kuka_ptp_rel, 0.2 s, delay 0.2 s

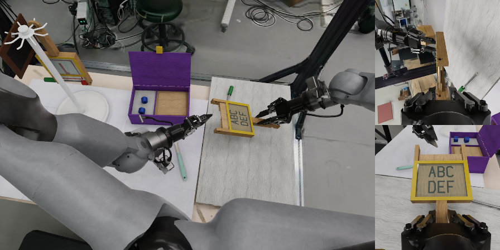R joints 37 57 -107 80 69 16 -45, 464 -9 95, -15 74 -65, 98 20 0, 22. L joints 121 28 -29 -120 21 16 -44, 417 164 157, 67 -67 -31, -7 35 -93, 23. Camera 6 173 872, 46 7 -88, 15 -99 0

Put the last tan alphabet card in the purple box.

R: GRIP(0.0)
L: PTP_REL {A1 1.17, A2 -0.22, A3 -0.81, A4 -0.29, A5 0.03, A6 1.05, A7 -0.24}
L: GRIP(21.6)
